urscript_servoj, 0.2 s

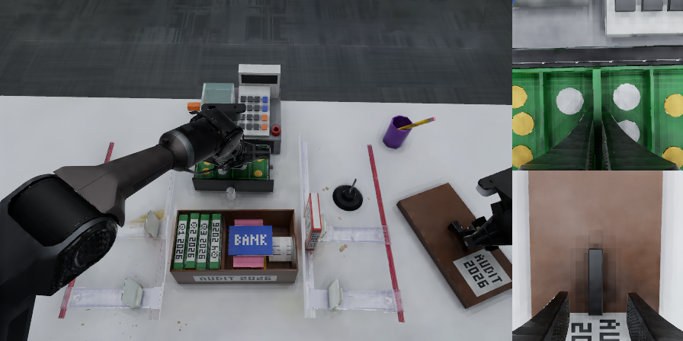R joints -42 97 -48 27 41 -84, 269 -448 79, 26 10 -96, 36 -93 0, 40. L joints -37 128 -100 14 45 -47, 444 11 58, 38 -4 -92, -4 -100 3, 5. Camera 13 -38 692, 54 0 -84, 0 -100 0
servoj([-0.7376, 1.6907, -0.8339, 0.4720, 0.7237, -1.4648]) # right
rq_move(153) # right
servoj([-0.6389, 2.2376, -1.7489, 0.2370, 0.7880, -0.8120]) # left
rq_move(243) # left

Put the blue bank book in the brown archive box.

rq_move(154) # right
servoj([-0.6399, 2.2793, -1.8097, 0.2199, 0.8561, -0.7906]) # left
rq_move(255) # left
